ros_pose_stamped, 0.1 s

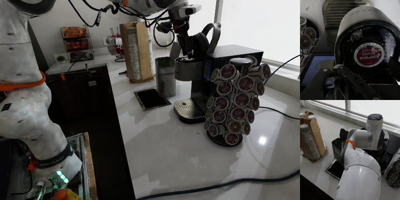R 665 41 313, 22 -8 -97, 31 95 -1, 67. Camera 204 -541 495, 33 80 -49, 90 -43 -9
pose: {position: {x: 0.6653, y: 0.0407, z: 0.3131}, orientation: {x: 0.157, y: 0.980, z: -0.023, w: 0.118}}
gripper: {position: 0.0669}

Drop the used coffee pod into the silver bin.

pose: {position: {x: 0.6679, y: 0.0418, z: 0.3061}, orientation: {x: 0.156, y: 0.979, z: -0.020, w: 0.129}}
gripper: {position: 0.0668}
